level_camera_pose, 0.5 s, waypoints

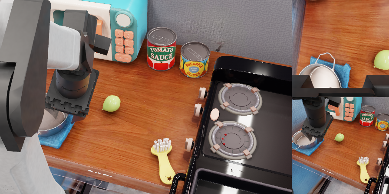R -164 624 509, -20 88 43, 95 28 -14, 30. Camera 659, 0 74 67, 100 0 0
R459656377480588543595528486030

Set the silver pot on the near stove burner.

R459656377481588543595527486028
